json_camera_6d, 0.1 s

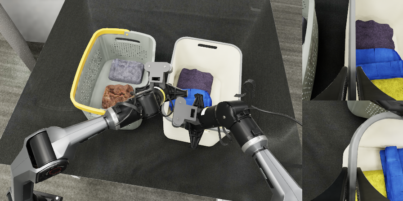R 101 73 773, -41 20 89, 16 -94 29, 9. L 51 -45 817, 29 -24 93, 96 7 -28, 10. Camera 922, 0 -46 -89
{"right": {"position": [0.101, 0.073, 0.773], "rotation": [-0.899, -0.263, -0.351, 0.163, -0.943, 0.289], "gripper": 0.009}, "left": {"position": [0.051, -0.045, 0.817], "rotation": [0.004, -0.969, -0.249, 0.958, 0.074, -0.276], "gripper": 0.010}}

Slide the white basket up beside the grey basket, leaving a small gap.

{"right": {"position": [0.088, 0.067, 0.775], "rotation": [-0.888, -0.278, -0.365, 0.178, -0.942, 0.286], "gripper": 0.000}, "left": {"position": [0.034, -0.047, 0.823], "rotation": [0.013, -0.967, -0.254, 0.965, 0.079, -0.250], "gripper": 0.000}}
